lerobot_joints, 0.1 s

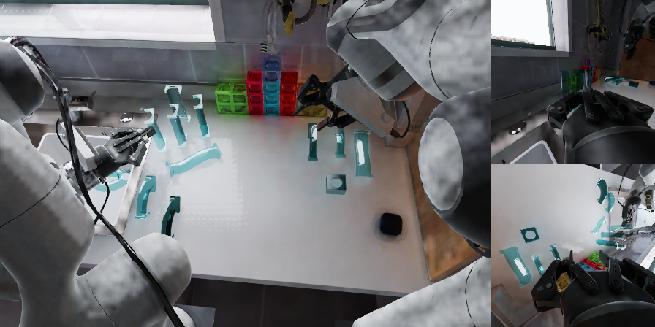R joints 19 -2 -11 -139 47 131 -17, 469 -53 401, -1 57 -82, 18 81 56, 64. L joints 45 34 2 -135 -89 88 -12, 471 343 320, 70 -71 1, -71 -70 0, 6. Camera -106 -12 1117, 53 11 -84, 10 -99 -6
{"right_j1.pos": 18.7, "right_j2.pos": -1.8, "right_j3.pos": -10.6, "right_j4.pos": -138.8, "right_j5.pos": 47.3, "right_j6.pos": 131.2, "right_j7.pos": -16.9, "right_grip.pos": 73, "left_j1.pos": 45.3, "left_j2.pos": 34.1, "left_j3.pos": 2.4, "left_j4.pos": -135.0, "left_j5.pos": -88.9, "left_j6.pos": 88.1, "left_j7.pos": -12.2, "left_grip.pos": 7}

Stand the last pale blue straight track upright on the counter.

{"right_j1.pos": 18.7, "right_j2.pos": -1.8, "right_j3.pos": -10.6, "right_j4.pos": -138.8, "right_j5.pos": 47.3, "right_j6.pos": 131.2, "right_j7.pos": -16.8, "right_grip.pos": 73, "left_j1.pos": 45.5, "left_j2.pos": 37.4, "left_j3.pos": 2.2, "left_j4.pos": -133.0, "left_j5.pos": -88.6, "left_j6.pos": 87.2, "left_j7.pos": -11.2, "left_grip.pos": 0}
